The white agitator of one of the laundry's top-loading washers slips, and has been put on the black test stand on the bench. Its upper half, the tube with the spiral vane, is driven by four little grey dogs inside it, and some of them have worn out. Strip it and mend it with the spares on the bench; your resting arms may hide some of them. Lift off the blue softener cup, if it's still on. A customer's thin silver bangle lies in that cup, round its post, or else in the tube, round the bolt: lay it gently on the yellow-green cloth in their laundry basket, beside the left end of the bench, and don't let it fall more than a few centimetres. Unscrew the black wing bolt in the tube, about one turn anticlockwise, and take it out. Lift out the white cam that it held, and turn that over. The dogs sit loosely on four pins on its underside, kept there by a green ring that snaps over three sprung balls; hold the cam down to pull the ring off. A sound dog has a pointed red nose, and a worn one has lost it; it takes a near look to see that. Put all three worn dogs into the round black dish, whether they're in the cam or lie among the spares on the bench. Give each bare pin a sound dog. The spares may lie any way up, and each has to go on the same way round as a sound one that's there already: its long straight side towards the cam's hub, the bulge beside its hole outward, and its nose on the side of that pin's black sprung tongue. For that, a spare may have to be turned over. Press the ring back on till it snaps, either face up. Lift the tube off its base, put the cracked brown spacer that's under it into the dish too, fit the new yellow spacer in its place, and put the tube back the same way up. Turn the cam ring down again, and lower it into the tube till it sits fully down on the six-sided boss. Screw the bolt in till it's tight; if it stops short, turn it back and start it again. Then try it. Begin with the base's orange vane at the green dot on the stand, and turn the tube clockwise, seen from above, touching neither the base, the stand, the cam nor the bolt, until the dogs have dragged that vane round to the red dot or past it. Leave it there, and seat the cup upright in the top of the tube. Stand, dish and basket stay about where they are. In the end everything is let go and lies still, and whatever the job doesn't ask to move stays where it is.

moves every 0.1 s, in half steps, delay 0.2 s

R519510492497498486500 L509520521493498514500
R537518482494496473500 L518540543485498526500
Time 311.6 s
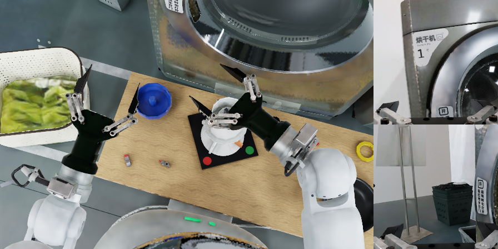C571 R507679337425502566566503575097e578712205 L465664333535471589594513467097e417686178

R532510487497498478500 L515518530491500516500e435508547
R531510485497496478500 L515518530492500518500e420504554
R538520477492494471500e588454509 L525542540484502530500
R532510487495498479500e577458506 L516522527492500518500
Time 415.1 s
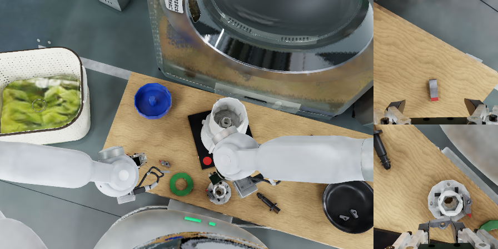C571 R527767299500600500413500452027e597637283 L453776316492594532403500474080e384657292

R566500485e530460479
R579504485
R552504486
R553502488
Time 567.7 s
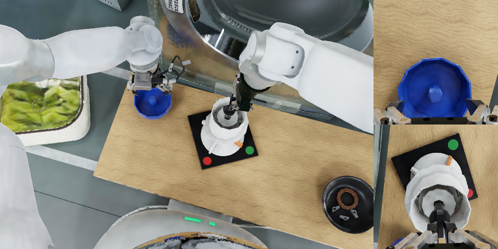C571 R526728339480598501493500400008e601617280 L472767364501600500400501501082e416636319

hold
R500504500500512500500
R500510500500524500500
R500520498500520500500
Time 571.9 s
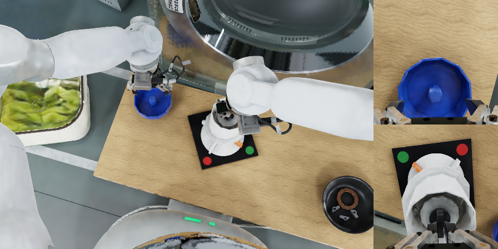C571 R527737339497598520401499487008e594613284 L472767364501600500400501501082e416636319

R500502498500538502500
R502502500498538500500
R500502500498536500500
R500502500500536500500e497530505
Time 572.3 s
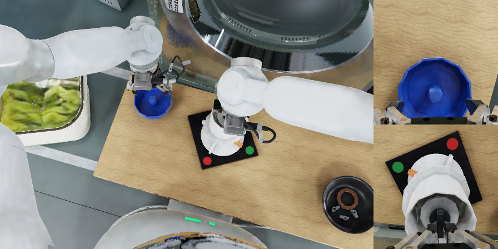C571 R527738339502598520401500515008e593618285 L472767364501600500400501501082e416636319

R500502500500536500500e499536504
R500502500500538500500
R500502500500538500500
R500502500498536500500
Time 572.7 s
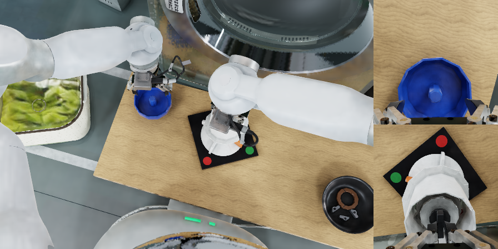C571 R528738339508598519409500540008e592623286 L472767364501600500400501501082e416636319

R500502500498536500500
R500502500500538500500
R500502500500538500500
R500502500500538500500
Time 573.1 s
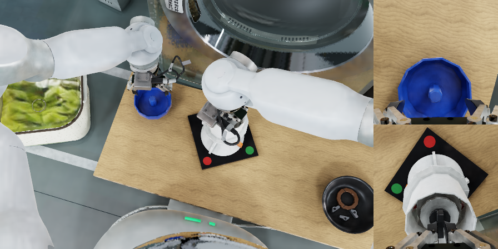C571 R528738339512598516423499564008e590626288 L472767364501600500400501501082e416636319

R500502500500522498500
hold
hold
hold
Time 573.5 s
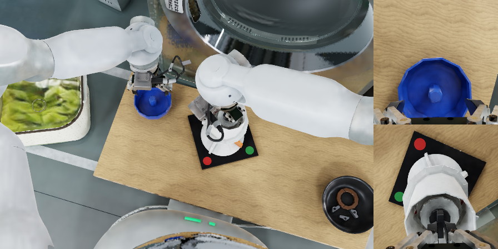C571 R528738338515598513437500578008e588628289 L472767364501600500400501501082e416636319

hold
R500500500498500500540
R500500500500500500540
R502500500500500500533
R502500498500498500514
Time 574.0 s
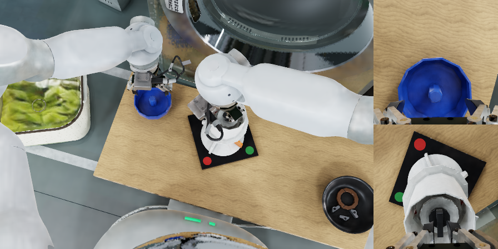C571 R528738339516598513437500578026e588628289 L472767364501600500400501501082e416636319

R500500498
hold
hold
hold
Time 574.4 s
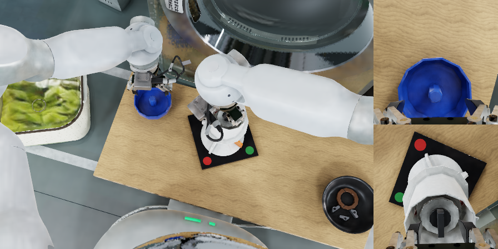C571 R527738338515598513437500577049e588628289 L472767364501600500400501501082e416636319

R500500500492500510500
R500500498485500518500
R503500505484504522500
R501500504484504522500
R503498505490468512500
R503498505497430503500
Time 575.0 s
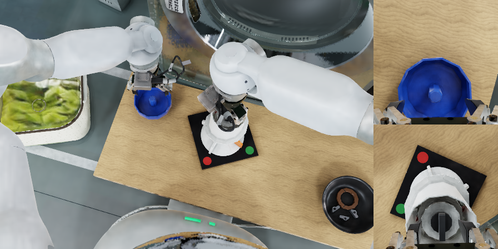C571 R527738337503600503436500577049e592630287 L472767364501600500400501501082e416636319

R500498502500418500500
R500500502500418500500
R502500500500418500500
R500500500500418498500
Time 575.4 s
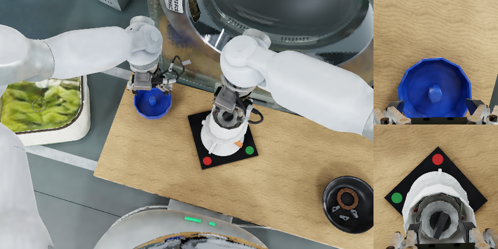C571 R527738338499600500407499538049e593629286 L472767364501600500400501501082e416636319

R500500500500418498500
R498500500500418500500
R498500500500418500500
R520500498501406494500e361328518
